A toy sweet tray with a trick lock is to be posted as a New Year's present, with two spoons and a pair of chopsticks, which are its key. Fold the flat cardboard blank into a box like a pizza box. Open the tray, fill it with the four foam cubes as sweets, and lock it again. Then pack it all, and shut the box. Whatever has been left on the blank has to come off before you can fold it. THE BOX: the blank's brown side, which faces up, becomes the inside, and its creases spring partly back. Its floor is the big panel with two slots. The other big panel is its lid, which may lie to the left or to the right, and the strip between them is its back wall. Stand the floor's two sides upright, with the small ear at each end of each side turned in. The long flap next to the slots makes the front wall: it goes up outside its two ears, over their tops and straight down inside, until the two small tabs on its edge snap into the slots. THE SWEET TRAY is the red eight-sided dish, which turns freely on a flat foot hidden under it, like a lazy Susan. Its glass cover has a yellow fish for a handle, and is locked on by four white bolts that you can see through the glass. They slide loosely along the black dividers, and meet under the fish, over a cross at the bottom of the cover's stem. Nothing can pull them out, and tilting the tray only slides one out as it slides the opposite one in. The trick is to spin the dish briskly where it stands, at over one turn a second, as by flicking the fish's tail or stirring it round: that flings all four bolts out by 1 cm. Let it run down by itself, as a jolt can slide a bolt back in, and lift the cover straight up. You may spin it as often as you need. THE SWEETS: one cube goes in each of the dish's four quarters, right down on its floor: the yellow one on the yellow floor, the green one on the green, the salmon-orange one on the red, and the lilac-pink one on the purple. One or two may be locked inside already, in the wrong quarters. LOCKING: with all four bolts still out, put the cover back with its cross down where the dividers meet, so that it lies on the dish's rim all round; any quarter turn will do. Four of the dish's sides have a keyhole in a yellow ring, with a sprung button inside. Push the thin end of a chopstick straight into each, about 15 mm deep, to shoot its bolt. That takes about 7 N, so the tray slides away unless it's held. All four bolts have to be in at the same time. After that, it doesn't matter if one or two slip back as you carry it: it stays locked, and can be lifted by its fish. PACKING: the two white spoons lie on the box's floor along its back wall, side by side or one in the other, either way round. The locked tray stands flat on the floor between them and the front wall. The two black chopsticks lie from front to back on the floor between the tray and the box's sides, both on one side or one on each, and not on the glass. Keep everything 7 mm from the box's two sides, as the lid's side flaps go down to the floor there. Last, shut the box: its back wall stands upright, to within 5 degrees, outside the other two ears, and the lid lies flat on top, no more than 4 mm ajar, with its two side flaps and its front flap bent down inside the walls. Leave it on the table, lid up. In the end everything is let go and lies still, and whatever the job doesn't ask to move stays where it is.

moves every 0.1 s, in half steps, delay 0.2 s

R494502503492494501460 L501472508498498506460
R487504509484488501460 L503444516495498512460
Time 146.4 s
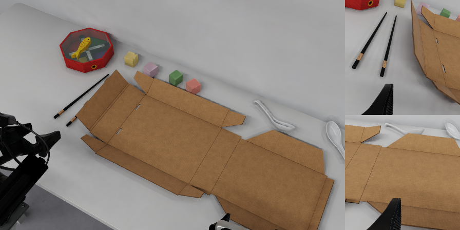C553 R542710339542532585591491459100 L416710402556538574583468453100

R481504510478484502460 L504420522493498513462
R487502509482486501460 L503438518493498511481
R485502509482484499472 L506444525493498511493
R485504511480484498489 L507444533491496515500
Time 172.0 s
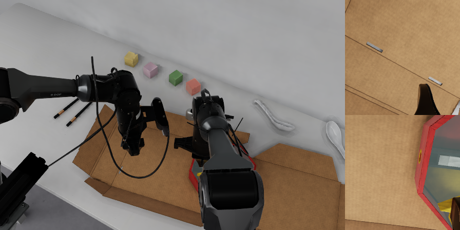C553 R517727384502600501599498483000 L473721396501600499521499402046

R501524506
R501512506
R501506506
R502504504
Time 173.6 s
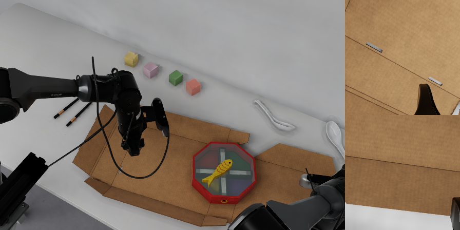C553 R576723342503600506599497486000 L473721396501600499521499402046

R400448614520500500500
R402446614520502500500
R402446612520502500500
R407448609520502500500
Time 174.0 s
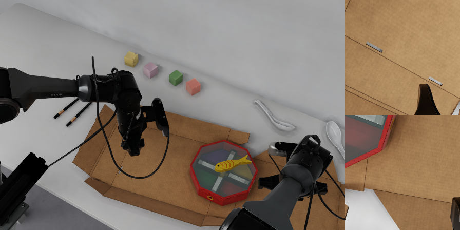C553 R560716361504599516599498488000 L473721396501600499521499402046

R409454603518502501500
R425474576510502503500
R443490554
R469496530
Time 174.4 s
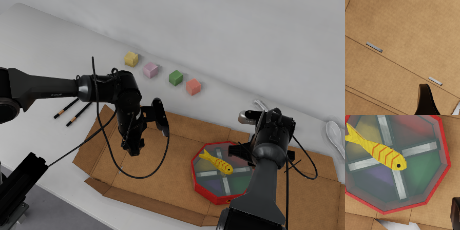C553 R544709378503597525599500488000 L473721396501600499521499402046

R487496515
R497494508
R500494506
R500494504
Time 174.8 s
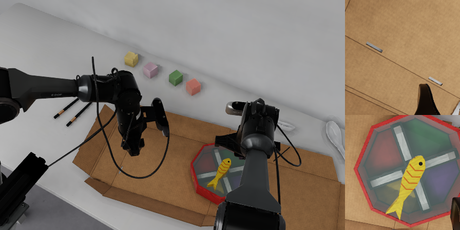C553 R540710381503597525599501487000 L473721396501600499521499402046

R500494504
R500496504
hold
hold
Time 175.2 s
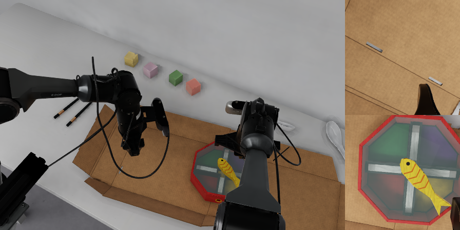C553 R540709381503597525599500487000 L473721395501600499521499402046

hold
hold
hold
hold
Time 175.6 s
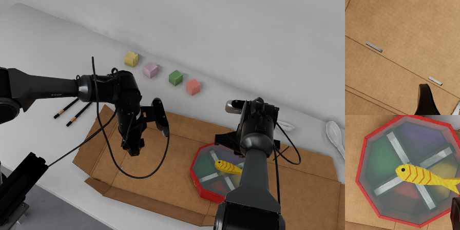C553 R540709382503597525599500487000 L473721395501600499521499402046

hold
hold
hold
hold
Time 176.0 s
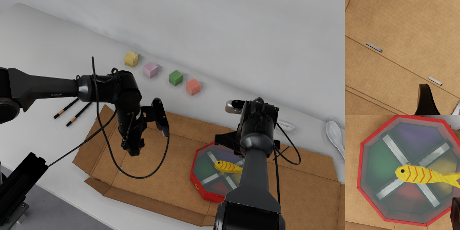C553 R540709382503597525599500487000 L473721395501600499521499402046

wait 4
R498506502498484498540
R496514504494468496540
R492520503493456493532
R490522503492450495512
R488520503492450495500
R488520505492448495500
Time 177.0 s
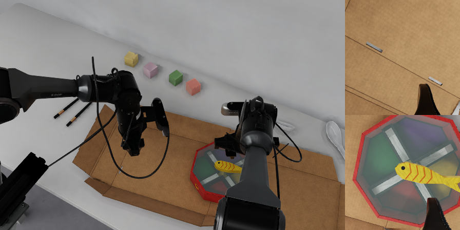C553 R540712382502597522600496506043 L473721395501600499521499402046

R486520505492450497500
R486520505492450497500
R486520505492450497500
R486520505494450498500
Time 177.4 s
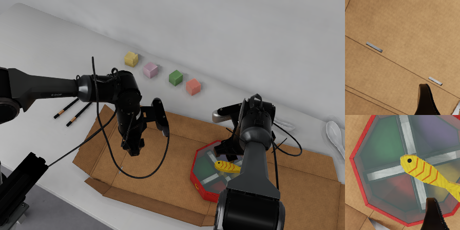C553 R539716383500598519594494533043 L473721395501600499521499402046

R484520503492450497500
R484520503492450497500
R486520503492450497500
R488520503492448497500
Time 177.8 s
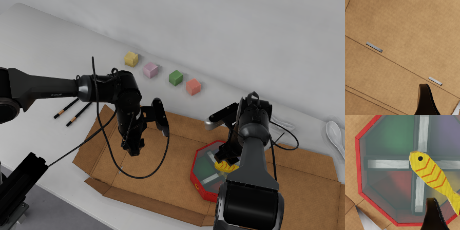C553 R538719383498599515583493555043 L473721395501600499521499402046

R490520503492448497500
R488520503492448497500
R490520503492450495500
R490522501492450495500
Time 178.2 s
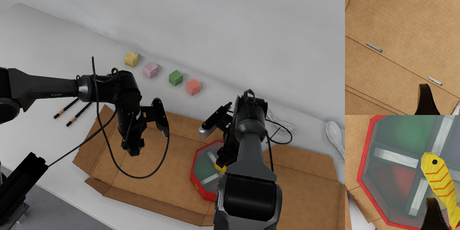C553 R536723384496599509563495578043 L473721395501600499521499402046

R492526501491450493500
R492530501490450495500
R494520500494464498500
R496518498496478498500
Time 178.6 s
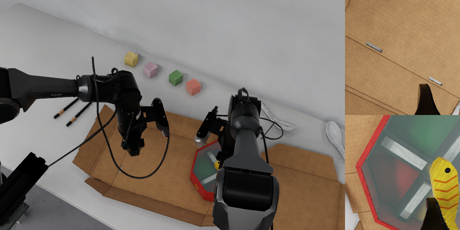C553 R534726385497600505543497590043 L473721395501600499521499402046

R498518498498488500500
R498522498498492500500
R498524498498494500500
R498524498
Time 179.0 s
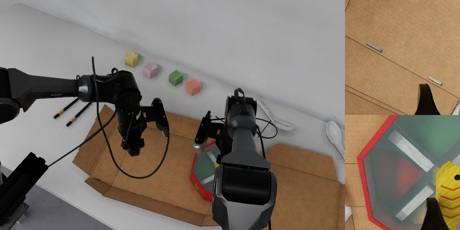C553 R534729384498600502531499595043 L473721395501600499521499402046

R498524498500494500500
R498522498500494500500
R500516498
R500510498
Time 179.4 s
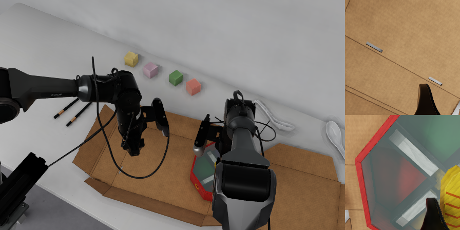C553 R534732384498600501530500595043 L473721395501600499521499402046

R500506498
R498506498
R498506498
R500504498
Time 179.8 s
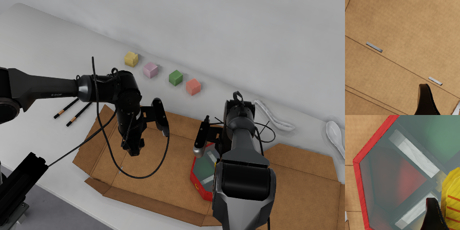C553 R534733384498600501529500596043 L473721395501600499521499402046

hold
hold
hold
R500500500500500500467
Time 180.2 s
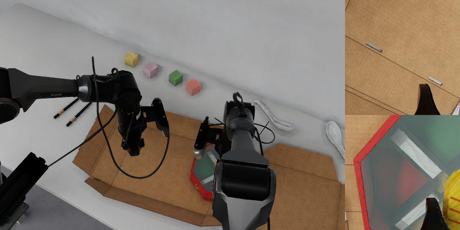C553 R534733384498600501528500596043 L473721395501600499521499402046

R500500500500500500467
R500500500500500500481
R500500500502500500487
R500500500502500500487
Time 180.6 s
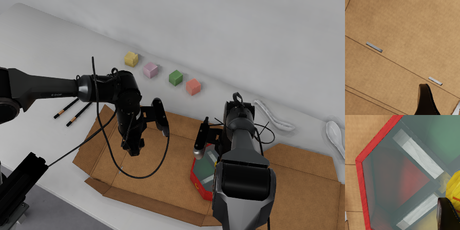C553 R534734384498600501528500596024 L473721395501600499521499402046

R500500500500500500487
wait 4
R500500500500510500490
R500500500500518500490
R500500500500526500490
R500500498500532500490
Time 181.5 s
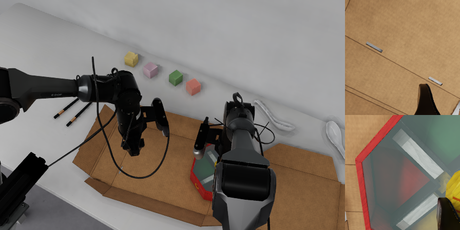C553 R534734384498600501530500595024 L473721395501600499521499402046

R500500500500524500490
R500500500500514500490
R500500500500506500490
hold
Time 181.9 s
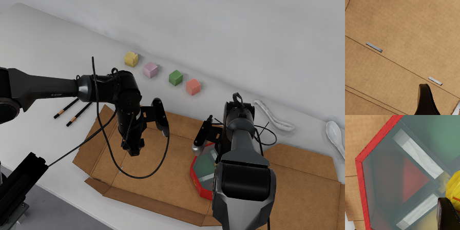C553 R534734384498600501541500591024 L473721395501600499521499402046

hold
R500486500 L506502529502496494509
R500474500 L509504559505490492509
R500464500 L514504579505486488500
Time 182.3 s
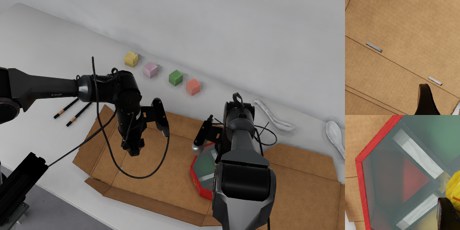C553 R534734384498600501542500591024 L473721396501600499521499402048

R500446502504502500490 L521504590507484487500
R500432502508502499490 L522502594507484485500
R500426504510500499490 L522500592507484485500
R510442495508500499490 L522500592509484485500
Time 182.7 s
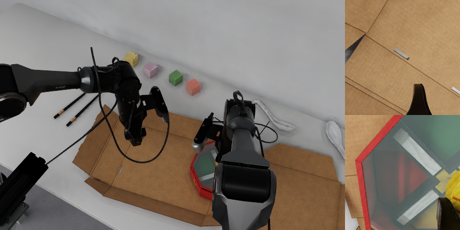C553 R534730384499600501543499590024 L474723407504600501529499404054

R521458486 L522500592509484483500
R530468480 L521500590509486485500
R549478468 L518500592509484485500
R564484455 L518498594507484485500
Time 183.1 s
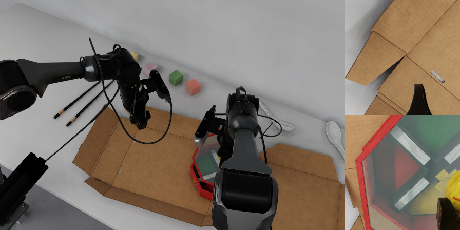C553 R535723384499600506543495590024 L476724421510599505538501407054

R570486452 L516498592507484485500
R572486450 L514498594509484485500
R572486452500498498490 L512498593509484485500
R574486452 L512496593509484485500
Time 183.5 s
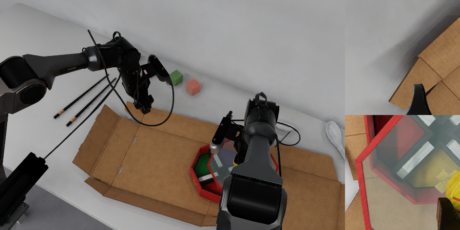C553 R547722376500600505543496590024 L478725437516598510547501412054

R574486454 L510496593509484485500
R576486452 L510496593509484485500
R576486452 L510496595509484483500
R574486452 L508496595509484485500
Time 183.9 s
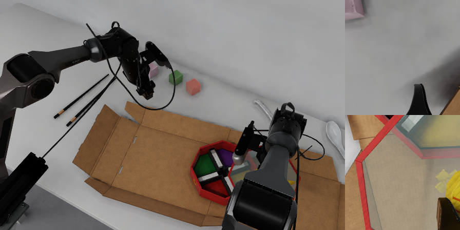C553 R558722369500600504544496590024 L478726450520597514554501416054

R572486454500498498490 L506494595509484485500
R568486457 L505494589509486485500
R548486472 L503492564509490489500
R542486475 L504492554507492491500
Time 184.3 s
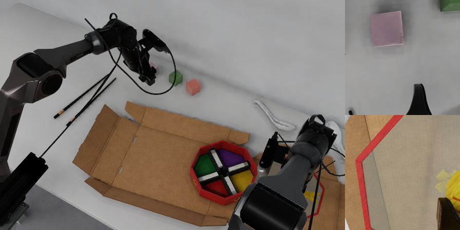C553 R571722361501600504544496590024 L479728465525595519562500421054

R538486479 L506490551507492491500
R536488479 L504490548507492491500
R530490480 L501492540505492492500
R523490484 L501492534504494494500
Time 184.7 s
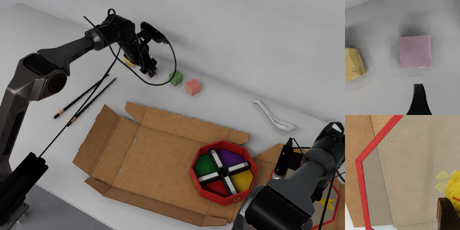C553 R579721357502600505544495590024 L479728474529593524566499424054

R517490487 L502492528502494494500
R515490489 L502490524502494494500
R515490489 L500490524502494494500
R515492489 L500490524502494496500
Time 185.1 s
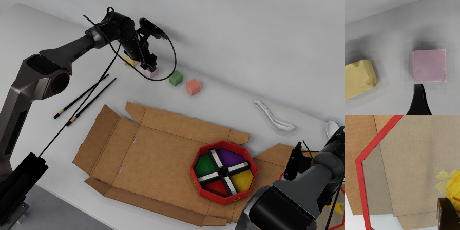C553 R582721355503600505543495590024 L479728478530592525567499426054

R513492489 L500490524502494496500
R507490493 L499490516502496496500
R502490498 L499490512
R500490500 L499490508
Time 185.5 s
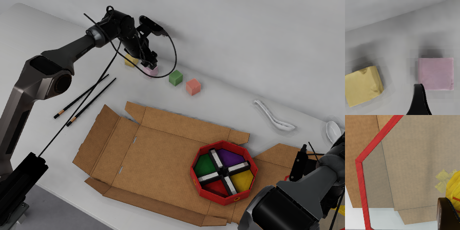C553 R585721353503600504543495590024 L479728481530592526568498427054

R498490500 L499490508
R498490500 L501490508
R498490500 L501490508
R498492500 L501490506
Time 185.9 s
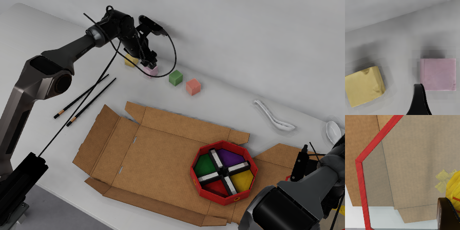C553 R585721353502600504543495590024 L479728481530592526568498427054

R500496500 L500494504
L500496502
L502496502
hold
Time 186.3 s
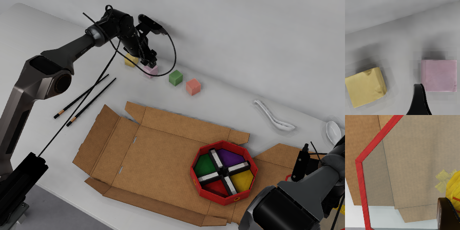C553 R585720353501600505543495590024 L479728482531591527569498427054

hold
hold
L504516504
L505530506502498500500
L507540507
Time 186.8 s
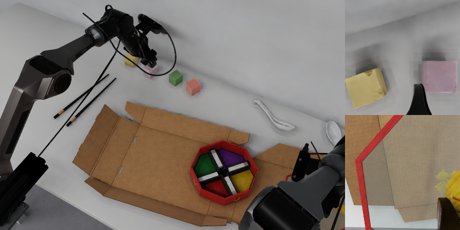C553 R585720353501600505543495590024 L479728482531591527569498428054

L506548504
L504538500
L502532500
L502528500
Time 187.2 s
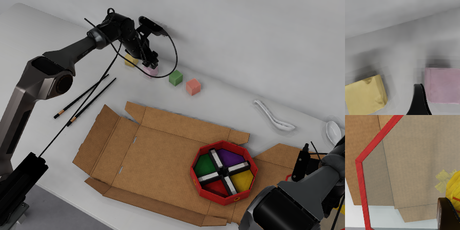C553 R585720353501600505543495590024 L480732484532590529570498429054

L504528500
L504530498
L504530500
L504528500
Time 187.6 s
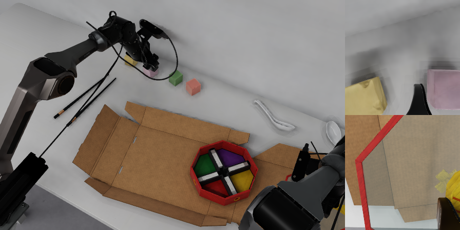C553 R585720353501600505543495590024 L480735484531591529570498429054

L502522498
L502516498
L502512498
L500512496
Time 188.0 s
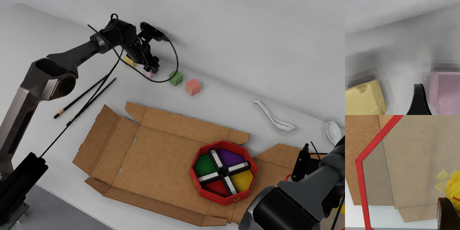C553 R585720353501600505543495590024 L481737484531591529570498429054

L500510496
L502510496
L500508498
L500508498
L500504498
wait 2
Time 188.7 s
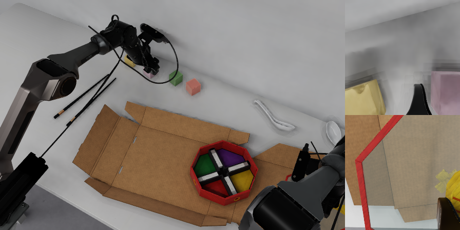C553 R585720353501600505543495590024 L481739484531591528570498429054

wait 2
L500498500500500498472
L500498500500498498472
L500498500500498500484
L500496502
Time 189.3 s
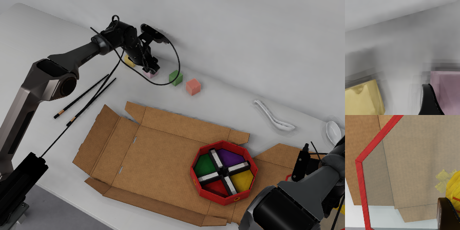C553 R585720353501600505543495590024 L481739484531591528570498429028

L502454500
L500416498
L500426498
L498452498
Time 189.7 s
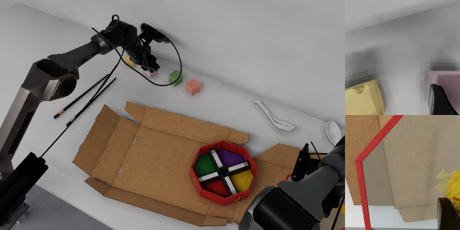C553 R585720353501600505543495590024 L481735484531591528570498429028

L498478498
L498492496
L498492498
L500492500
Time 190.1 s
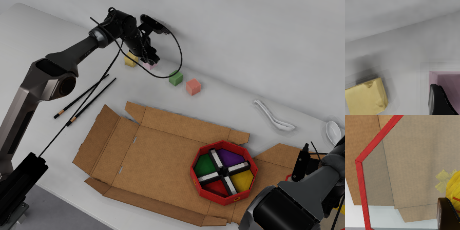C553 R585720353501600505543495590024 L481730484531591528570498429028

L500492500
L500494500
hold
hold
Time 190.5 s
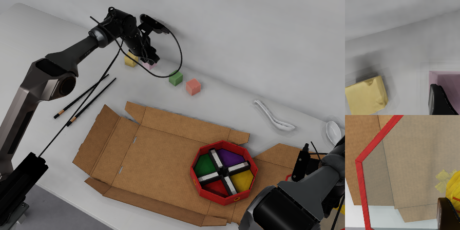C553 R585720353501600505543495590024 L481729484530591528571498429028

hold
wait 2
L518484473500504500500
L538464449500508500500
L554466430500510498500
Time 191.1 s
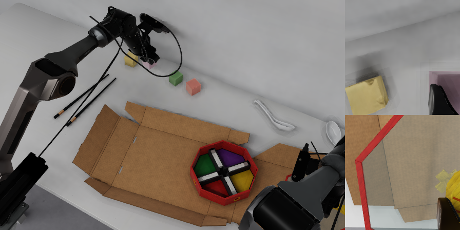C553 R585720353501600505543495590024 L481729483530591528570498429028

L558478425500512498500
L554496426498510500500
L534502457500506500500
L534502457500506500500
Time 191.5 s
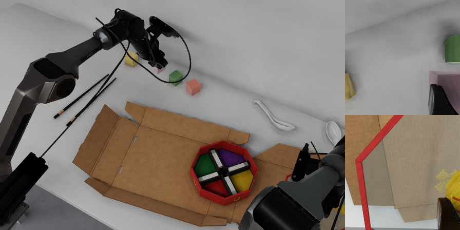C553 R585720353501600505543495590024 L490724471533591525565498424028

L540500451502508498500
L547500442502508498500
L538498455502506498500
L538498453500506498500
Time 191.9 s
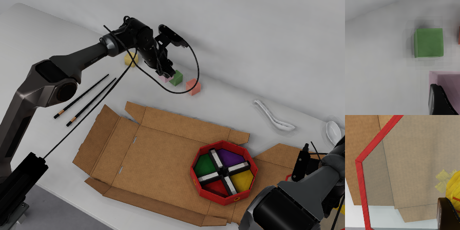C553 R585720353501600505543495590024 L496724462533591524562498422028

L540498449500508498500
L547500440502508498500
L536500455502506498500
L538500453502506498500
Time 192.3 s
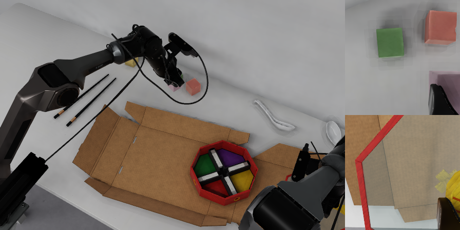C553 R585720353501600505543495590024 L502724455534591522559498419028

L540498447500508498500
L545498438500508498500
L534498455500506498500
L536498451502508498500
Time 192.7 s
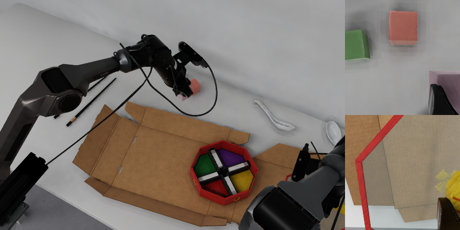C553 R585720353501600505543495590024 L508724445535591521555498417028

L539498445502508498500
L543498437502508498500
L534498453500506498500
L536498453500506498500
